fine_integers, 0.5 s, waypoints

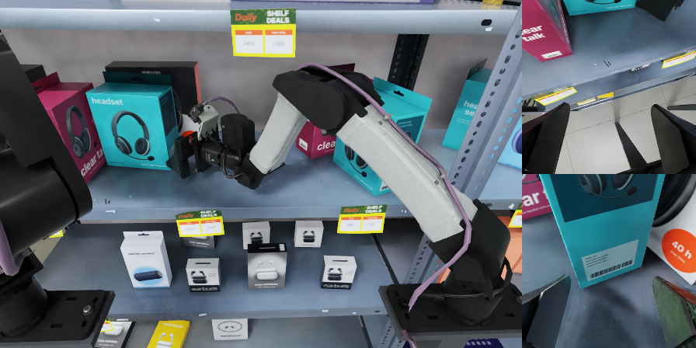R 431 170 35, 55 84 -2, 84 -55 -1, 86. L 170 342 201, 82 -26 -51, -30 -95 0, 86. Camera -256 -4 424, 84 -3 -55, -3 -100 1
43116,16967,3466,-16445,-8833,-15990,8643,16962,34152,20069,25716,-3930,14690,8589

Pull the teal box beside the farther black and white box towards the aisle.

42955,17804,3621,-15774,-9405,-15516,8677,16988,34087,20028,25616,-4008,14635,8700
